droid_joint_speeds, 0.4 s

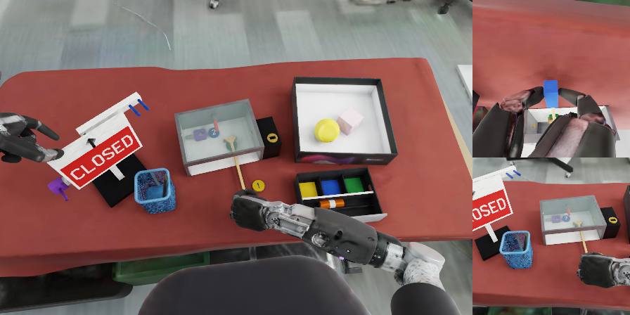R joints -36 -32 54 -101 96 -30 34, 334 -71 23, 56 4 -83, -3 100 2, 18, tips 19 17 141, 20 61 144, 4 36 88, -12 31 84, -31 31 83. L joints -73 77 -66 -80 46 40 -31, 438 285 266, 14 -64 -75, 92 37 -14, 31, tips 14 17 140, 13 71 146, 15 37 84, 30 31 80, 47 27 75. Camera 98 -6 766, 46 -7 -89, -16 -99 -1

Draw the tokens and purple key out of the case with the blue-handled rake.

[0.14, -0.07, 0.06, -0.22, 0.04, 0.06, 0.10, 1.00, 0.000, 0.000, 0.000, 0.000, 0.000, 0.000, 0.000, 0.000, 0.000, 0.000, 0.000, 0.000, 0.000, 0.000, 0.000, 0.00, 0.00, 0.00, 0.00, 0.00, 0.00, 0.00, 0.66, 0.000, 0.000, 0.000, 0.000, 0.000, 0.000, 0.000, 0.000, 0.000, 0.000, 0.000, 0.000, 0.000, 0.000, 0.000]
